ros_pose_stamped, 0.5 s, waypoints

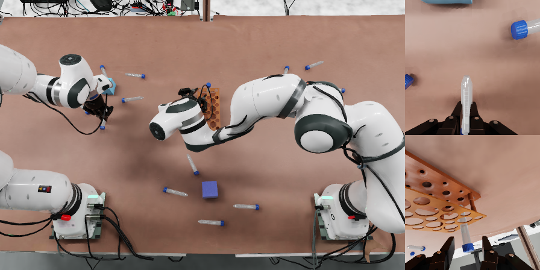R 449 39 107, 73 -37 -57, 57 79 21, 42. L 368 481 33, -16 4 -99, -8 -100 -3, 13. Camera -91 18 1045, 35 1 -94, 0 -100 -1
right_pose: {position: {x: 0.4485, y: 0.0386, z: 0.1069}, orientation: {x: 0.317, y: 0.829, z: -0.048, w: 0.459}}
right_gripper: {position: 0.0421}
left_pose: {position: {x: 0.3678, y: 0.4807, z: 0.0328}, orientation: {x: -0.996, y: 0.038, z: 0.081, w: 0.016}}
left_gripper: {position: 0.0130}

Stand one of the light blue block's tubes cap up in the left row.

right_pose: {position: {x: 0.4238, y: 0.0270, z: 0.1160}, orientation: {x: 0.358, y: 0.826, z: -0.027, w: 0.434}}
right_gripper: {position: 0.0417}
left_pose: {position: {x: 0.3578, y: 0.4739, z: 0.0445}, orientation: {x: -0.996, y: -0.048, z: 0.078, w: 0.000}}
left_gripper: {position: 0.0001}
